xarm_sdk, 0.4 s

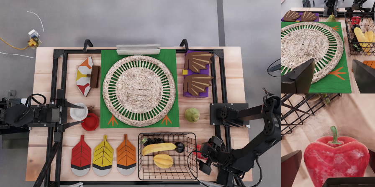R -196 -323 42, -2 35 -94, 84 -51 -20, 79. L 0 222 304, 0 -87 -49, -100 0 0, 45. Camera -2 -3 920, 13 -1 -99, 0 -100 1
right.set_servo_cartesian([-196.3, -323.3, 41.8, -167.7, -16.4, 55.2])
right.set_gripper_position(841)
left.set_servo_cartesian([-0.3, 221.6, 304.3, -179.4, -60.6, -90.3])
left.set_gripper_position(481)

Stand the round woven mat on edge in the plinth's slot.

right.set_servo_cartesian([-194.5, -333.1, 67.2, -168.1, -16.5, 55.3])
right.set_gripper_position(850)
left.set_servo_cartesian([7.2, 223.6, 292.2, -188.8, -60.7, -80.9])
left.set_gripper_position(490)
